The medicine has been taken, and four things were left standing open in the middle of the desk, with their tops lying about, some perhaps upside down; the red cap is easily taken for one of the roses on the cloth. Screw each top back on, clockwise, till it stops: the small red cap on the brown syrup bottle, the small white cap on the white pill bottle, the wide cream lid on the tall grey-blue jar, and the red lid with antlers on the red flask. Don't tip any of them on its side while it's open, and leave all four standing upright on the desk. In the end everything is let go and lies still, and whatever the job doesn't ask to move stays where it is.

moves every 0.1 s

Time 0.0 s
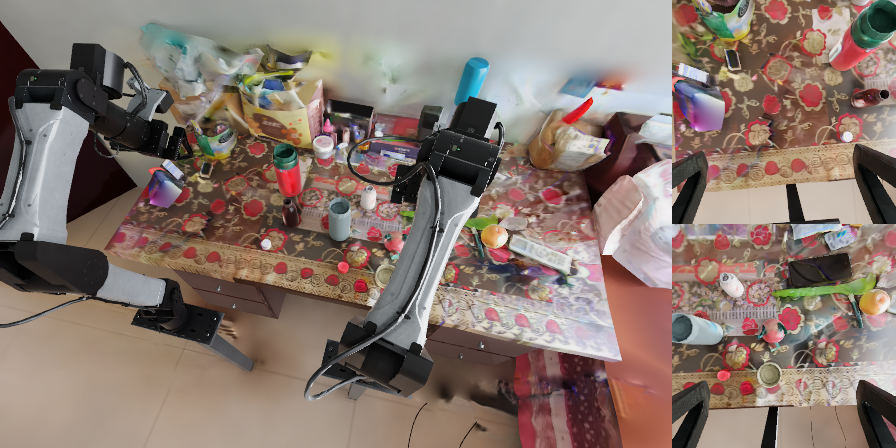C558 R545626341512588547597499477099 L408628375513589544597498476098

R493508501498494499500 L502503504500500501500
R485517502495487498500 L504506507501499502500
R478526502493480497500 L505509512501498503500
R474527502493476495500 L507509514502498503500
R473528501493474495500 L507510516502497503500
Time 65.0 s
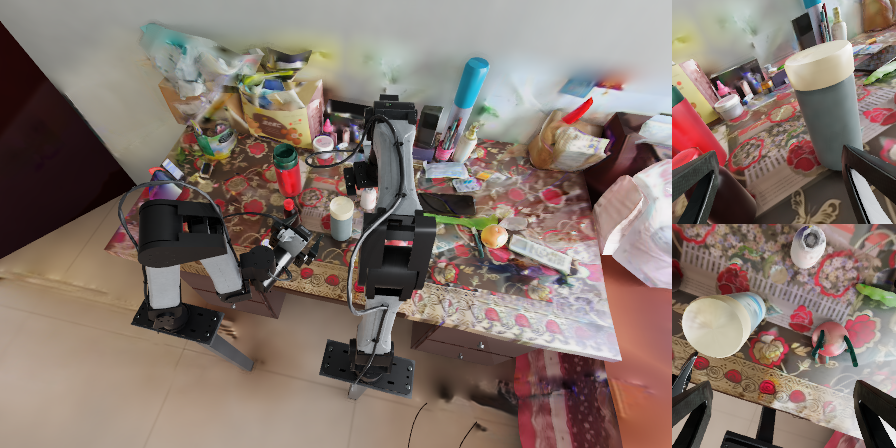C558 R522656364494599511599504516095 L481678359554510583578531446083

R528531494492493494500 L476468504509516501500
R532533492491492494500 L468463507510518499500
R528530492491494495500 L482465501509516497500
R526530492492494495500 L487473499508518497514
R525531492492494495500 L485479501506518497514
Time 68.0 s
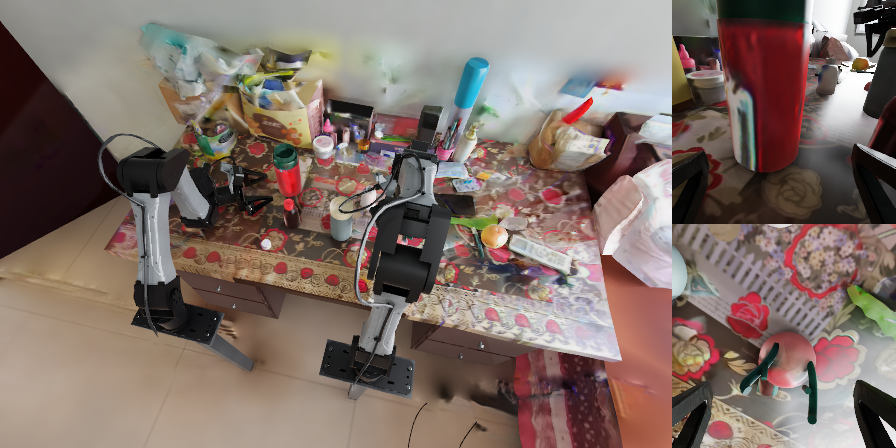C558 R539683363496599511590498544095 L450690402595505529530491405097

R513540481487500497500 L510485512509499500500
R512541481486499497500 L510485512509499500500
R512540480487499497500 L509486513508498500500
R512539481487499497500 L509485513508498499500
R512537480487500497500 L507485511508498500500
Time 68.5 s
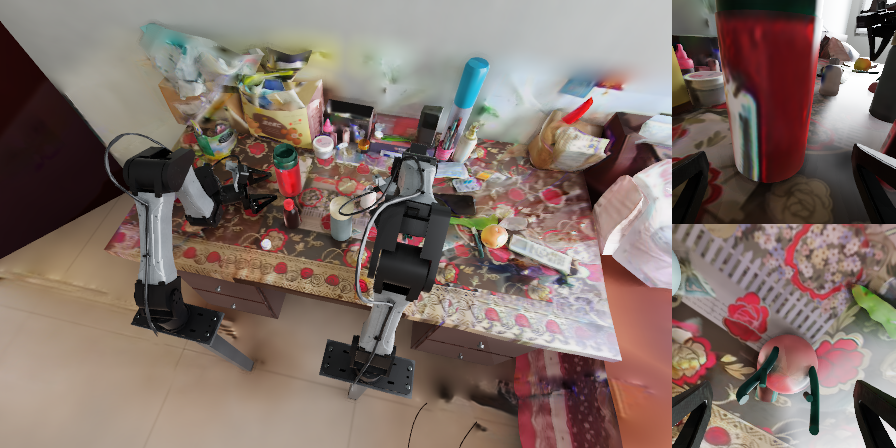C558 R539686363496599510590499544095 L452691404596504529530491405097

R512535481487500497500 L505484509508499500500
R512535481487500497500 L504482508509499500500
R512535481487500497500 L503482508509499500500
R512535481487500497500 L503483507509499500500
R511529483489500497500 L503483507509499500500
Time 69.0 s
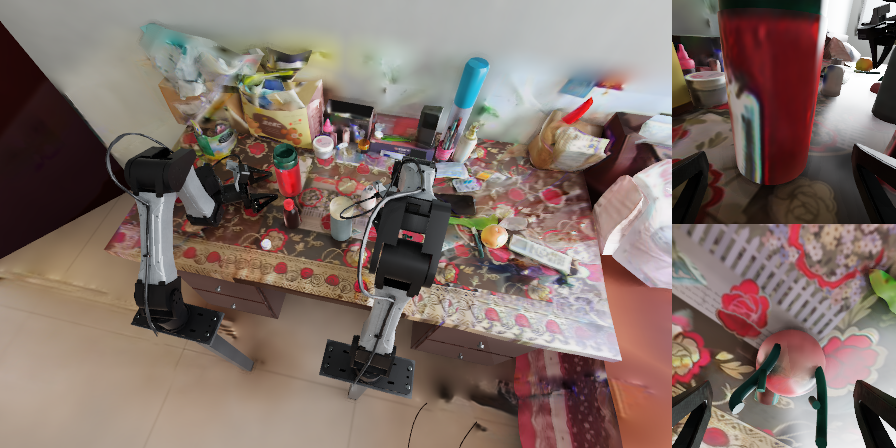C558 R540691360497600504590501544095 L453691404595504530530492405097

R509518489493500497500 L503484506508499500500
R505508495497499498500 L502485504507499500500
R502503499 L501487503506499500500
R500502499 L500488503505500500500
L500492501503500500500
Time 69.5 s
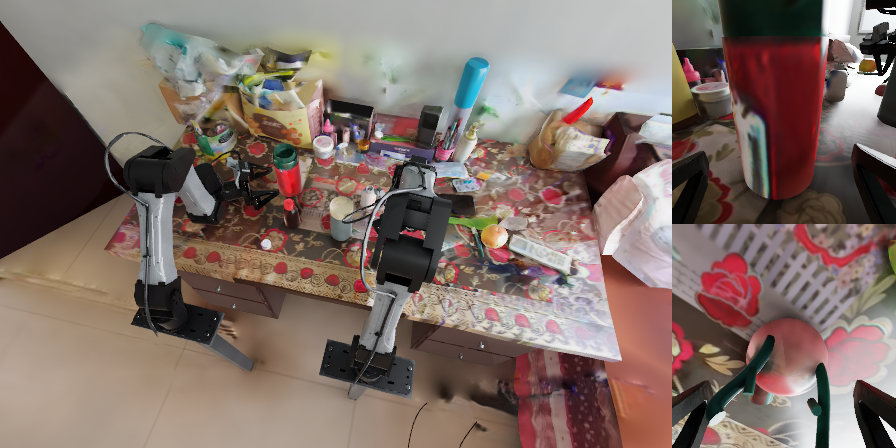C558 R542694358499600500589501545095 L453688406595502531531497405097

L500496500
hold
hold
hold
R501507502500504500500 L512505503
R502514504500506500500 L523510506
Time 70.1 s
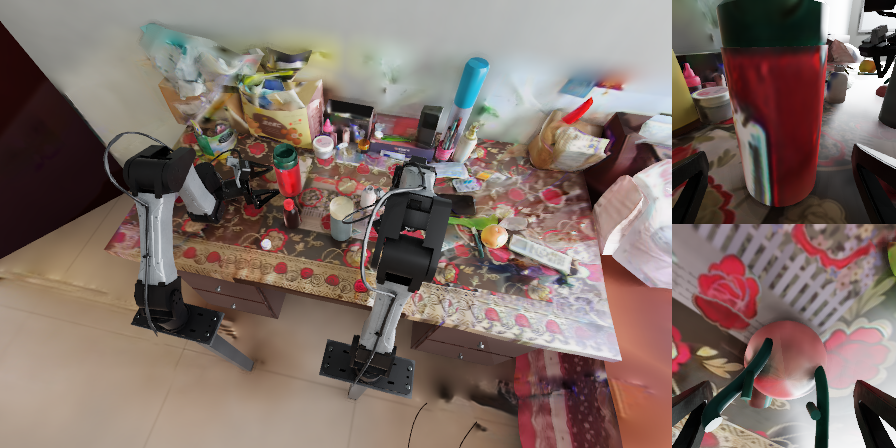C558 R543696359500600500589500545095 L455686406595502530530499405097

R501519502499507501500 L530511510
R500519499499507501500 L530517511
R500513499499506500500 L521520509495498501500
R499509500500504500500 L514520508495497501500
R499504501500503500500 L506519506495497501500
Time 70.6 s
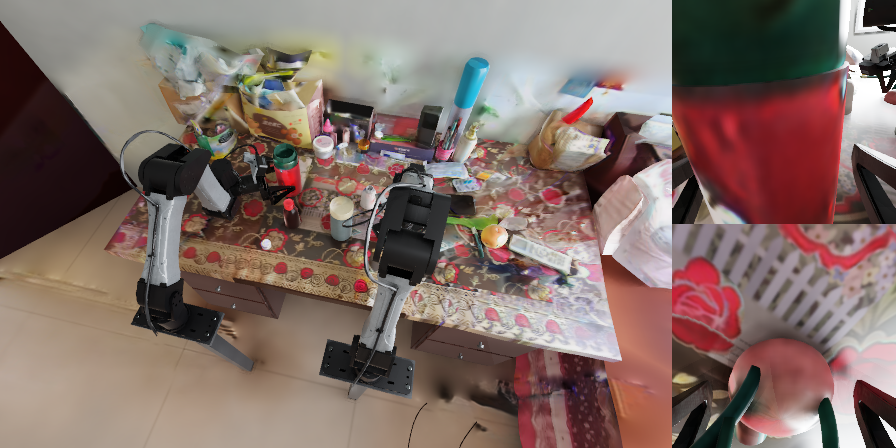C558 R543702359499600499591501541095 L466685409596500529529503404097

L502519504495498501500
L500520502494499501500
L499519501494499501500
L499519500494499501500
L499519500494499501500
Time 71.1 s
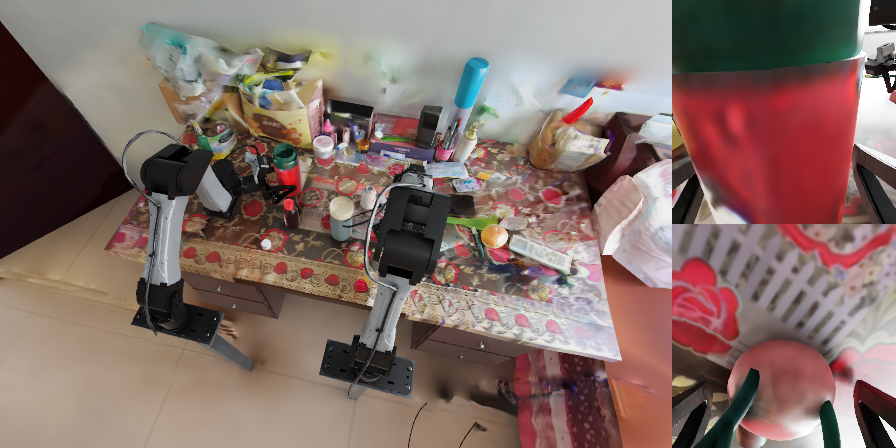C558 R543702359499600499592501539095 L466687410595500530530502405097

L500516499495500501500
L500509500497500501500
R499499500500500500460 L500503500499500500460
R500499500500500500460 L500500500500500500460
R500499500500500500460 L500500500500500500460
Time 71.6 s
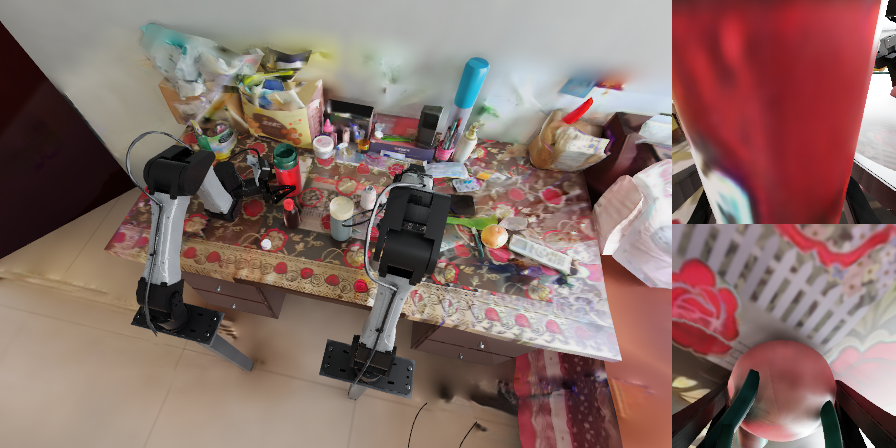C558 R543702359499600499592501538067 L466690410595502531531498405073

R500499500500500500460 L500500500500500500460
R500499501500500500460 L500500500500500500460
R500499501501500500460 L500500500500500500460
R500490502501497500490 L501499498504500502490
R500482500501495499490 L502498496508500503490
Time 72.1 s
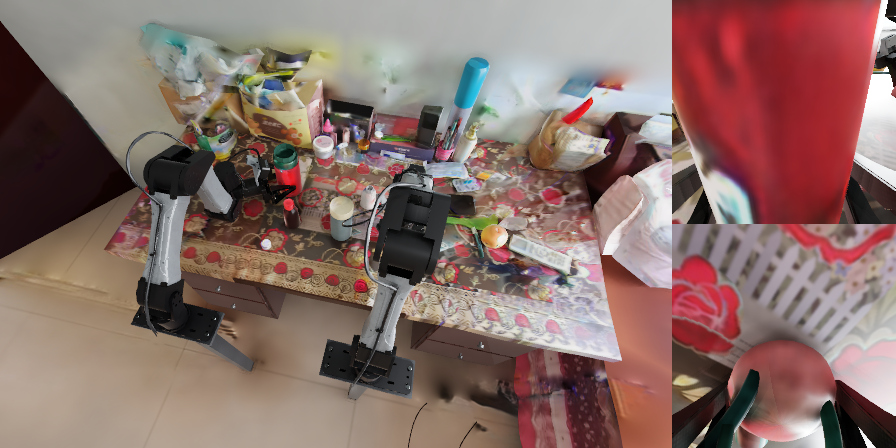C558 R543702358499600497592502538067 L466690410595502531531499405073

R499470508504491498490 L502497493512500505490
R499459518508487497490 L503496492515500506490
R497450528512483496490 L503497490517500507490
R493446532513481495490 L503497489516500507490
R493458525511484496490 L501498491513499506490
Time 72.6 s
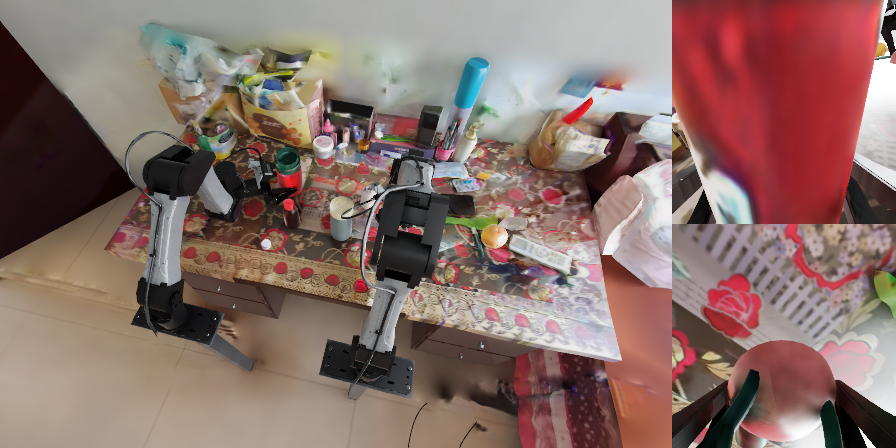C558 R541691362500600501586499550067 L467689408595502530529515406073

R492460524511484496490 L501499491512499506490
R490458524510482496490 L501499491512499506490
R490459524510484496490 L501499492510499506490
R487456527512482496490 L501501491510499506490
R485455526511481496490 L501503491511499506490
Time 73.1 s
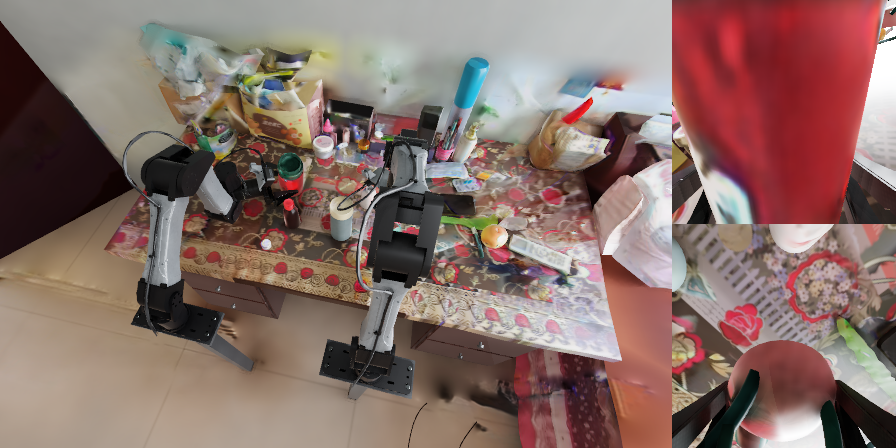C558 R537681370502600508576493564067 L468688406595504530527529408073

R485457524511482496490 L500504491510498505490
R482457525512482496490 L499504493506498504490
R479459524511481496490 L499505494503498503490
R480461522510482496490 L498505495501498502490
R477463523510481496490 L498505496
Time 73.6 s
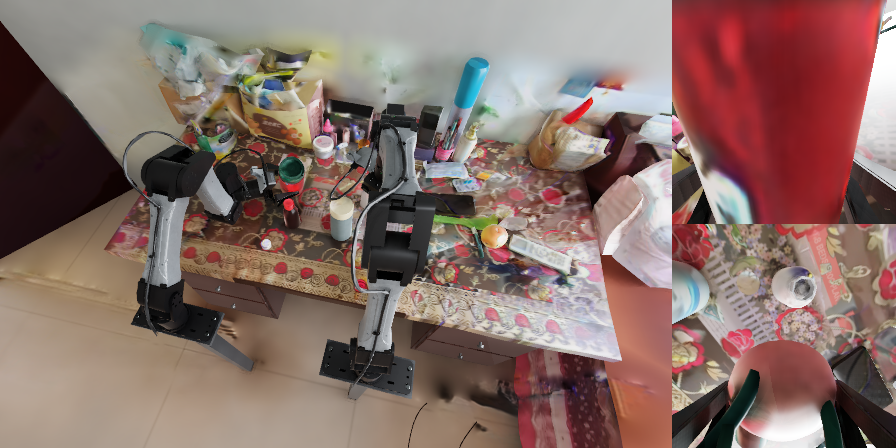C558 R530668378503598519561483577067 L469688405595503530527537411073

R474465522509480496490 L498505496
R476471520508482496490 L498505496
R472476519507481496490 L498505496
R468479518506480496490 L498505497
R470482517506481496490 L498505497497501501490
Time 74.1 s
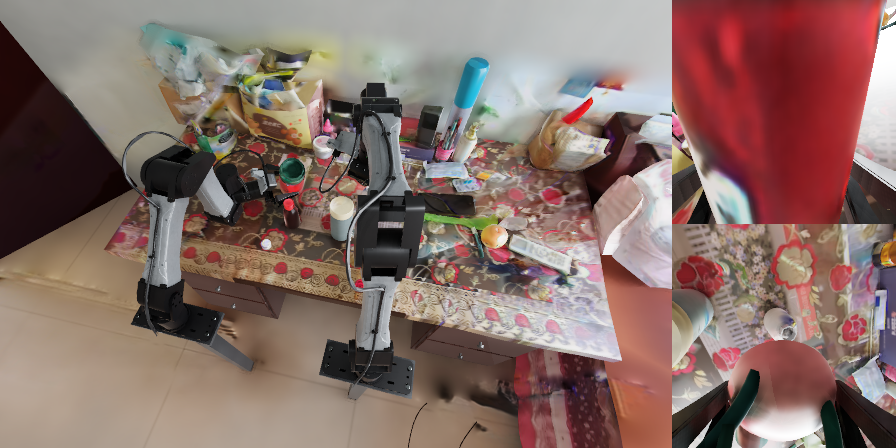C558 R520658386502596529542473587067 L469688405595504532528539412073

R466482516506481497490 L498504497497501501490
R464483515506480497490 L499503497
R467485513506482497490 L500503498
R463487512505480497490 L500503498
R461487512505479497490 L500503498
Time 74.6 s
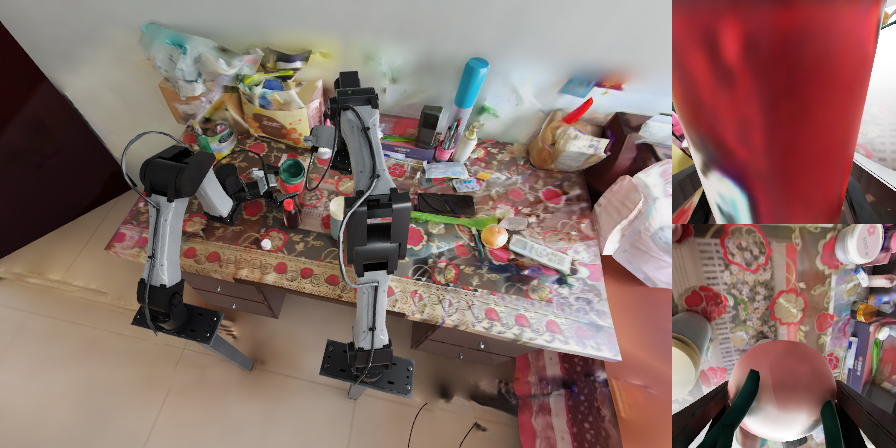C558 R506653391498594534521467592067 L469688405594504532528539412073

R466489511505481497490 L501503498
R463491509505480497490 L500503498
R461491509505478497490 L500503498
R467492507504482497490 L500503498
R468495505503481497490 L500503498
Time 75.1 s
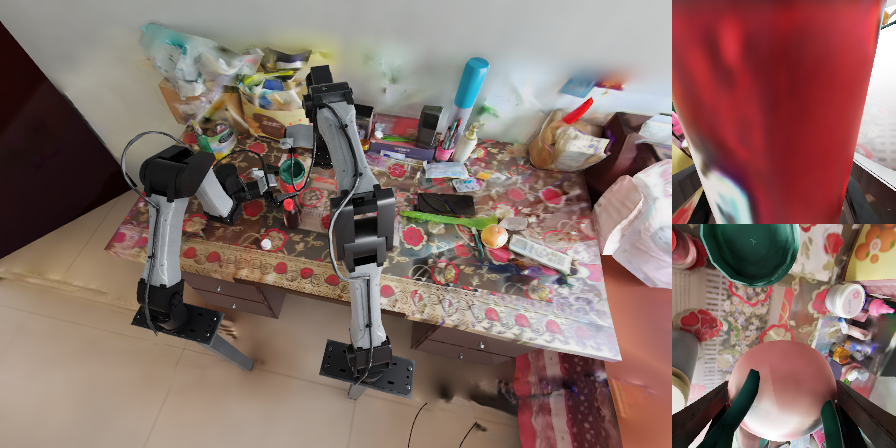C558 R493652394493593537499463593067 L469688405594504532528539412073

R471497505503481498490 L500503498
R472497505503482498490 L500503498
R474499504503481498490 L500503498
R477499503502482498490 L500502498
R480499503502483498490 L500503498
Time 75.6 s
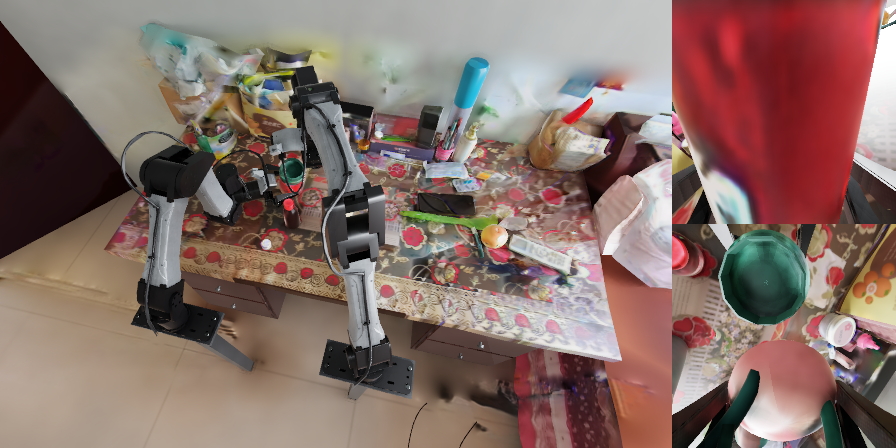C558 R485653395490593536480462590067 L469688405594504532528539412073

R482499503502485499490 L500502498
R485498501502488500490 L500503497
R488499501501488499490 L500503498
R489501501501486499490 L500503498
R489504501500485498490 L500503498
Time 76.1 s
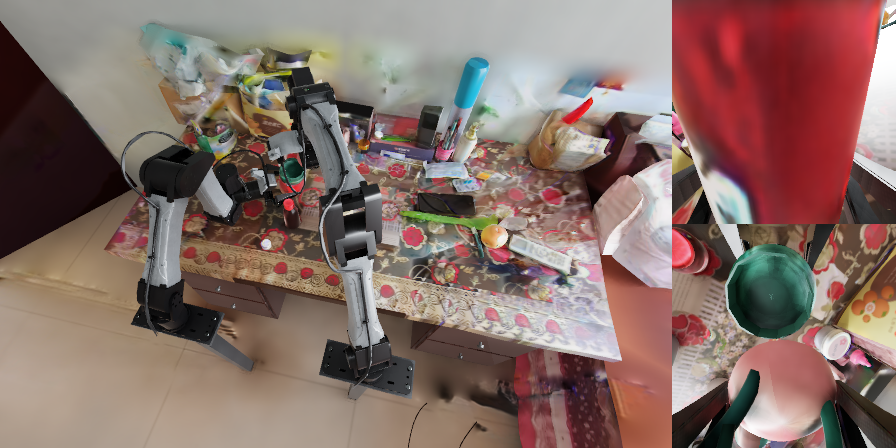C558 R483655396489593535468463587067 L469688405594504532528538412073

R490505500500484498490 L500502498
R490502501500488499490 L500502498
R491499500501491500490 L500502498
R492497500501494501490 L501502498
R492496500501495502490 L501502497
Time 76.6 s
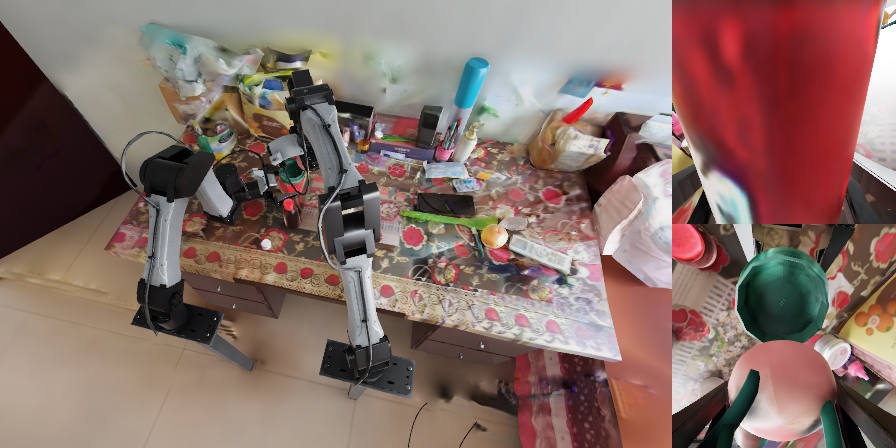C558 R483656396488594533460466585067 L469688405594505532528538412073

R492496500501496502490 L500502498
R492496500501496502490 L500502498
R493496501501497501490 L500502498
R495497501 L500502498
R497499500 L500503498
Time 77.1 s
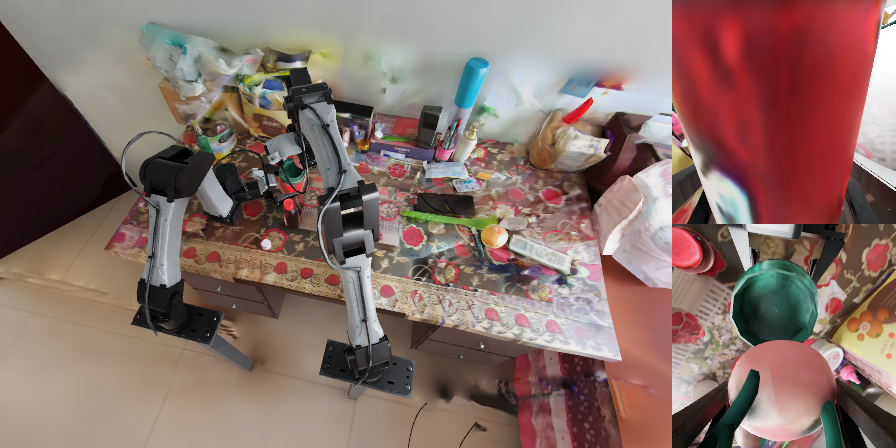C558 R481655396486593533458464583067 L469688405594505532528538412073

L500502498
L500502498
L500502498
L500502498
L500502498
L501503497
L501502498
R493503496 L500503498
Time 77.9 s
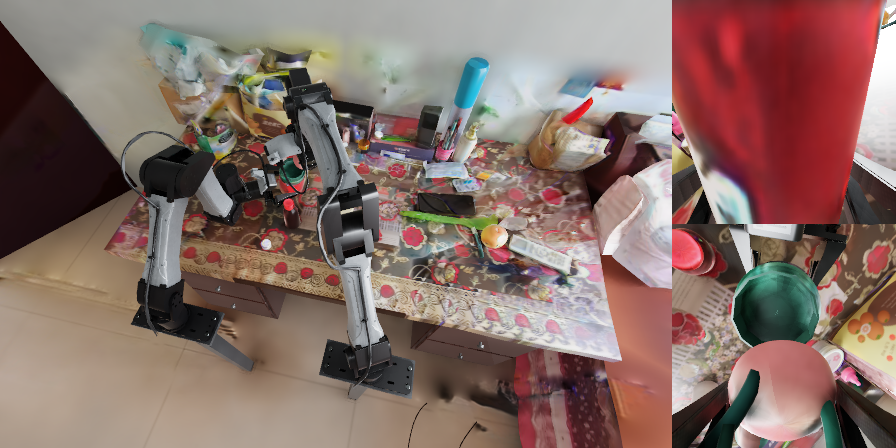C558 R480655396486593533457464583067 L469688405594505532528538412073

R484506491499500501490 L500502498
R478510487498500501490 L500502498
R478508485 L500502498
R487501489499502501490 L500502498
R497500494500503501490 L500502498
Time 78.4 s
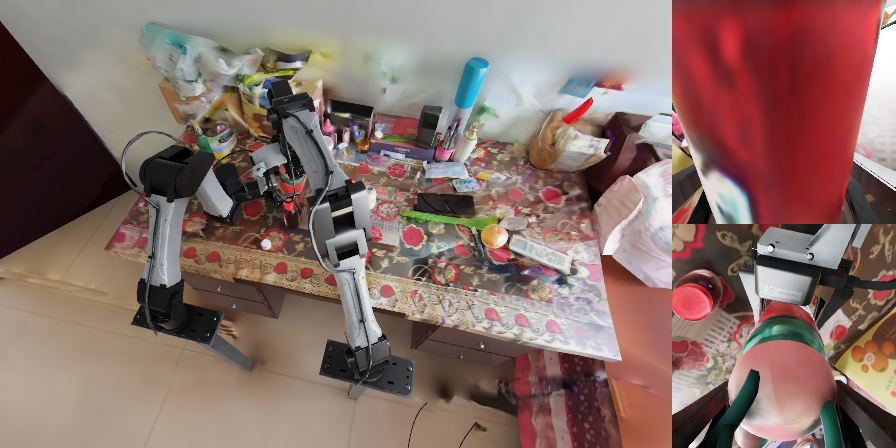C558 R471661392485594529454467582067 L469688405594505532528538412073

R503501500501504501490 L500502498
R502504501501503500490 L501502498
R502505502501503500490 L500502498
R502503501 L500502498
R502505502 L501502498
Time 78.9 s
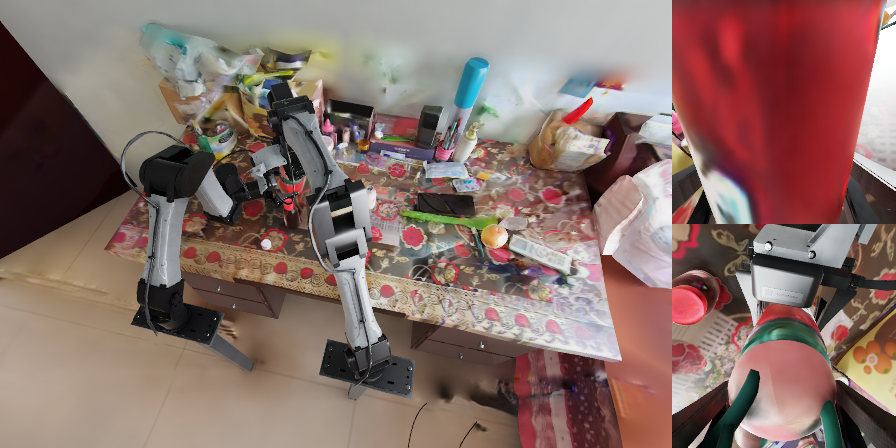C558 R471663393484594530455466583067 L469688405594505533529538412073

R501507502 L501502497
R501510502 L501502497
R501512502 L501502497
R501515501 L501502496
R502517500 L501502496503502501490
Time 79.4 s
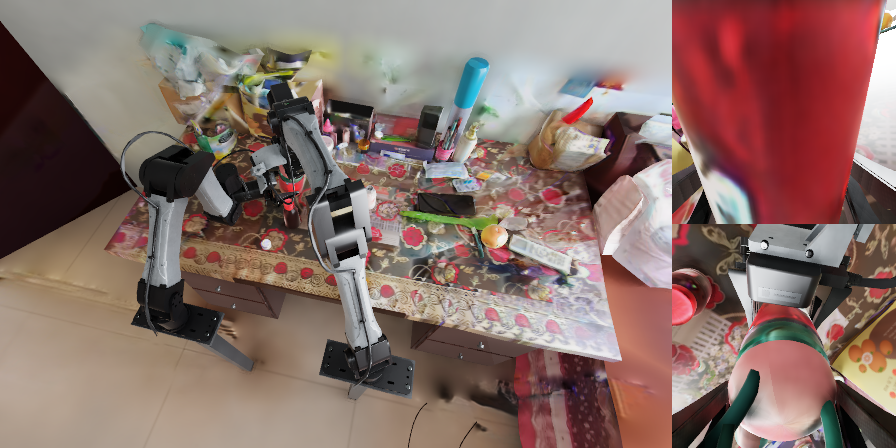C558 R471663394484593532455464582067 L469688405594505533530535411073

R502517500498502500490 L501502496503502501490
R502517499498502499490 L501502496503502501490
R502517499497502499490 L501502496503502501490
R502517499497502499490 L501502496503503501490
R502516500497502499490 L501502496503503501490
R502517500497502499490 L501502496503503501490
R501516500497502499490 L501502496503502501490
R501516499497501499490 L501502496503503501490
R502516500497501499490 L501502496503503501490
R502516499497501499490 L501502496503503501490
R501516499497501499490 L501502496503503501490
R502516499497501499490 L501502496503503501490
R501516499497501499490 L501502496503503501490
